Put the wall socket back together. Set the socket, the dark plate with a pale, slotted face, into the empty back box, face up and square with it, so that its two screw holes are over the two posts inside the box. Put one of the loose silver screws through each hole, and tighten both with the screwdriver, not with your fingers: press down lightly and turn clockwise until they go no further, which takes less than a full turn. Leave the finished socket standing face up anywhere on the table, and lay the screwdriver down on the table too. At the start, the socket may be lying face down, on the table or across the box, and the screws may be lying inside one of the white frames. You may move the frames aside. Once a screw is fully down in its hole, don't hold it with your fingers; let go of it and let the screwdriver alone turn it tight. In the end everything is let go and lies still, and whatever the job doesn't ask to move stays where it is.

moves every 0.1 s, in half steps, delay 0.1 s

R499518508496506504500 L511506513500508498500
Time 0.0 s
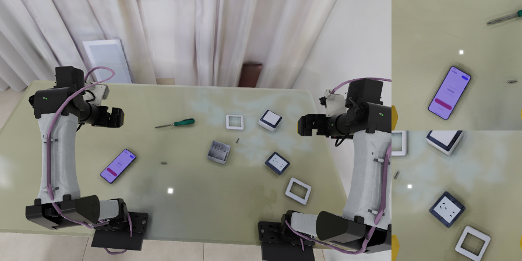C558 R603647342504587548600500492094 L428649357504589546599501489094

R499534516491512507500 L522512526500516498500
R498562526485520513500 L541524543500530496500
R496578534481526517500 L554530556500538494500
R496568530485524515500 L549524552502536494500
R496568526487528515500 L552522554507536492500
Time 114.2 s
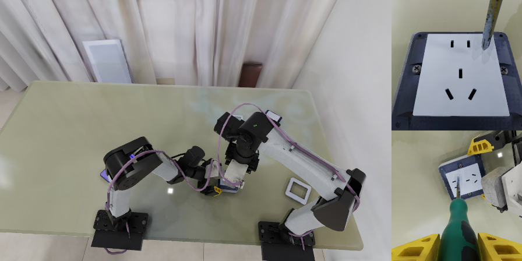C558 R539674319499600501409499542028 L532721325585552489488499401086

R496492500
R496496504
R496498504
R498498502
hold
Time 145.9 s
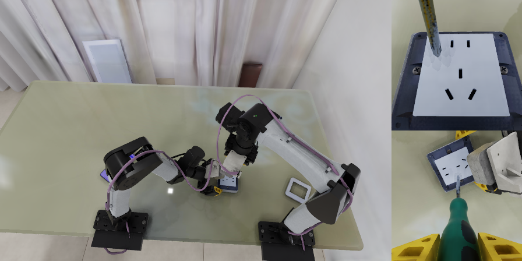C558 R539673327498600502412497548028 L532721325585552489488499401086

R504494500
R504494500
R502494500
R502496498
hold
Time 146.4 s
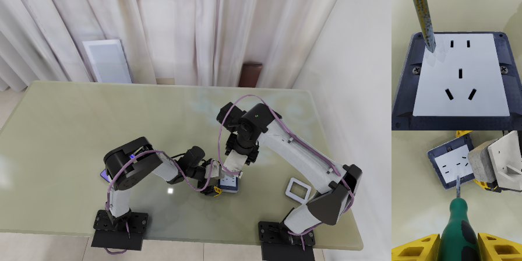C558 R539673327498600504412496547028 L532721325585552489488499401086

hold
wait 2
R498504504
R497506510500502500490
R497510514500504500490
R497514516
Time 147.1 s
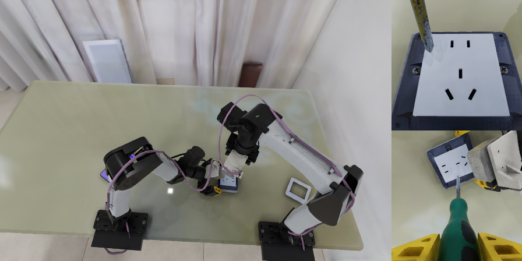C558 R540673327497600504412496547028 L532721325585552489488499401086

R497518516498504500490
R497520516
R495522514496504498490
R493522512
R493522510
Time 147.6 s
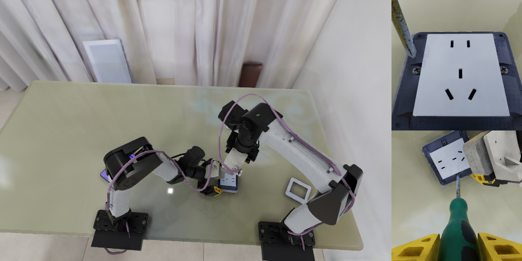C558 R540674330496600505413494549028 L532721325585552489488499401086

R495520508
R498518506
R498518506
R496516504
R496512504
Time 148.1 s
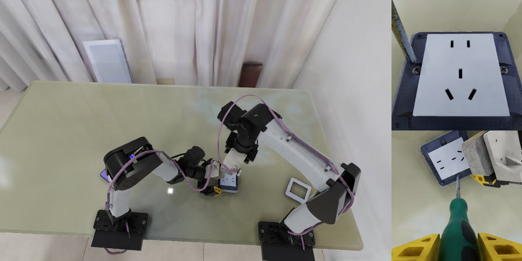C558 R540675330497600505413495549028 L532721325585552489488499401086

R496512504
R496510504
R496510504
R498510504
R498506502
hold
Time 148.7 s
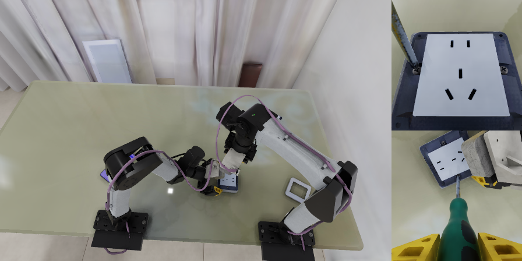C558 R539677331498600504413496549028 L532721325585552489488499401086

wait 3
R500504500
R500506500498550502490
R498510500498596504490
R498512500496636506490
R498512500495656508490
R498514502495668508490
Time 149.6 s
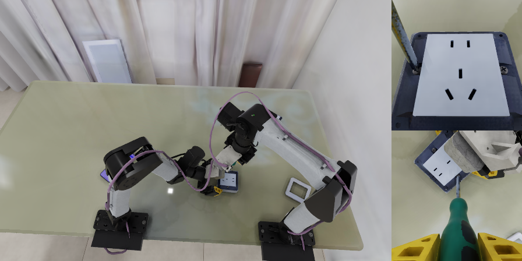C558 R539677331498600503439496579028 L532721325585552489488499401086

R498516502493674508490
R498516502493676508490
R498516502493678508490
R498514504493678508490
R498516504494678506490
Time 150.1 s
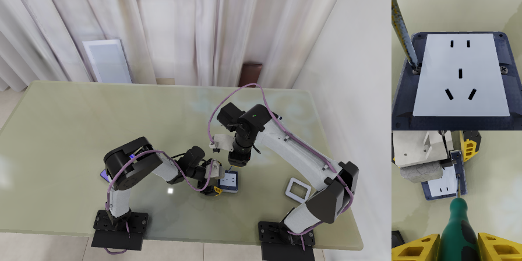C558 R539677330497600504536498593028 L532721325585552489488499401086

R498514506494678506490
R498516506494678506490
R498516506494632504490
R498516506496584502490
R498514506498544500490
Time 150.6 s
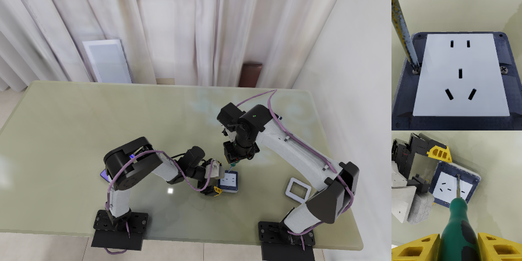C558 R539677330496600504597503526028 L532721325585552489488499401086

R498514506498524498490
R500500500500500500490
R500500500500500500490
hold
hold
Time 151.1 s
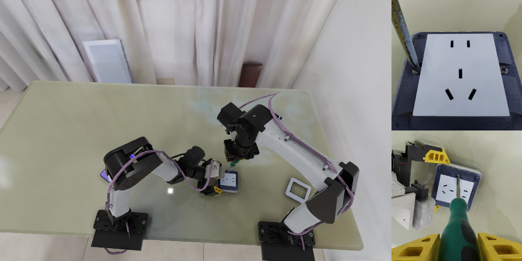C558 R539677330496600504599503515028 L532721325585552489488499401086

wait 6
R498494502
R498486502
R498476502
R498464502
R500456500
R502452496
R514470523510498501490
R525488550520496501490
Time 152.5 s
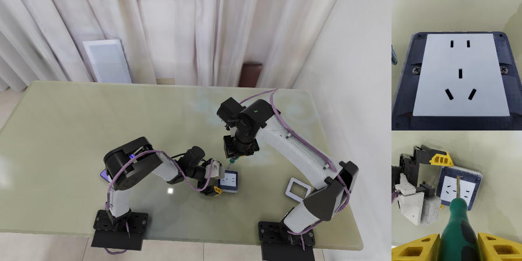C558 R538672332495600505599504515028 L532721325585552489488499401086

R531500572528494502490
R528506586538488505490
R524504592544484505490
R520496592546484507490
R505498595549480513490
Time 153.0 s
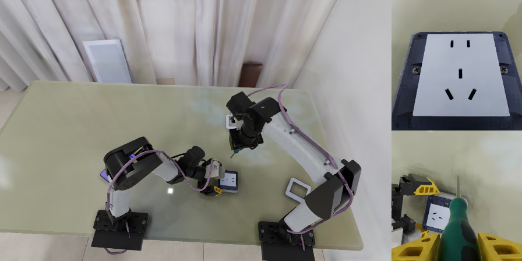C558 R545676344494599516599504517028 L532721325585552489488499401086

R491504598551476518490
R485498577543478517490
R472496578547474521490
R462494582550470526490
R462498580554466528490
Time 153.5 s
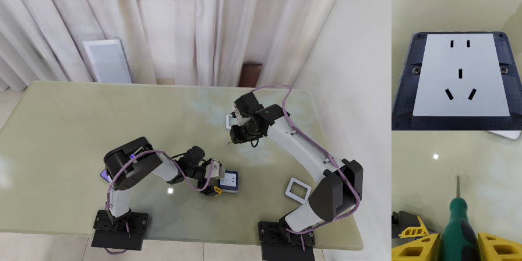C558 R546684357485593533596506527028 L532721325585552489488499401086

R462490584560464528490
R464478580564464527490
R464466578568464527490
R465462576570464527490
R465462574570464527490
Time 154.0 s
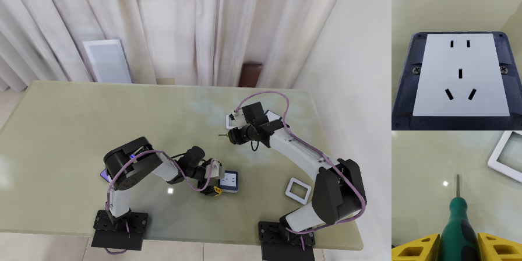C558 R544693366468582548589508545028 L532721325585552489488499401086

R458468579568464533490
R450476585566464537490
R448492583561464540490
R449500571559462542490
R456494549559460542490
